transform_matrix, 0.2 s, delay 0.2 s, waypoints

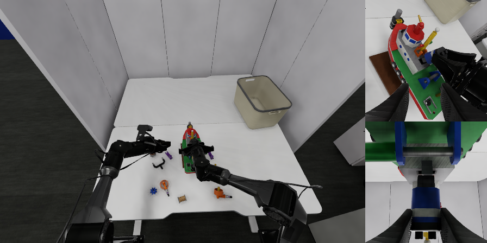R 405 16 225, 86 7 -50, -7 100 3, 30. L 361 151 301, 46 -69 -55, -49 -72 50, 34. Camera -45 70 929, 65 0 -76, -3 -100 -3
right matrix: -0.500 -0.066 0.863 0.405 -0.010 0.997 0.070 0.016 -0.866 0.026 -0.500 0.225; gripper: 0.030
left matrix: 0.741 -0.488 0.461 0.361 -0.040 -0.718 -0.695 0.151 0.670 0.496 -0.552 0.301; gripper: 0.034

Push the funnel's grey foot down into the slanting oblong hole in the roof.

right matrix: -0.500 -0.060 0.864 0.406 -0.010 0.998 0.064 0.015 -0.866 0.023 -0.499 0.219; gripper: 0.000
left matrix: 0.739 -0.489 0.464 0.362 -0.041 -0.720 -0.693 0.152 0.673 0.493 -0.552 0.301; gripper: 0.035
